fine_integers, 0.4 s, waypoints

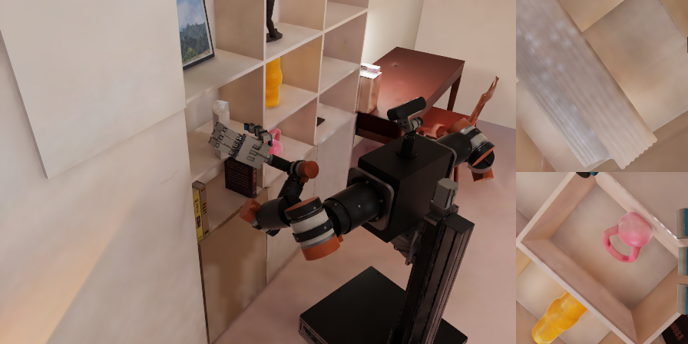R 483 -345 79, 94 -4 34, -5 -100 4, 70, tips -100 -54 143, -117 -137 144, -92 -157 141, -65 -173 139. L 617 352 512, 96 -22 -14, 23 97 5, 88, tips -102 50 143, -125 157 144, -95 170 143, -65 182 140. Base. Head 0 35. Camera -687 1270 1396, 65 -51 -56, -62 -78 0
48275,-34467,7899,17603,64,25199,6954,-9956,-5354,14280,-11722,-13742,14412,-9193,-15680,14138,-6460,-17311,13861,61655,35165,51174,2404,16967,-1265,8776,-10248,5023,14305,-12548,15685,14378,-9543,16991,14258,-6539,18235,13952,0,0,0,6,6096

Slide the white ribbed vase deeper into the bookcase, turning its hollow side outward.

48274,-34467,7903,17596,70,25206,7207,-10011,-5385,14265,-11686,-13691,14404,-9153,-15618,14130,-6427,-17256,13853,65844,36770,51902,2916,16920,-2566,8991,-10225,5068,14289,-12532,15661,14379,-9492,16906,14257,-6532,18221,13951,10,24,4,5,6095
